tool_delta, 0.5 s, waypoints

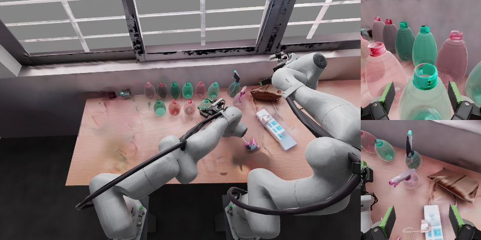R 472 902 747, -21 87 44, 90 0 43, 88. L 129 1137 761, -65 18 74, 75 0 66, 87. Camera 1219, -2 87 49, 100 2 0

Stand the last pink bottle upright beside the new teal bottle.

R500500500500500500499 L545462411501487538501
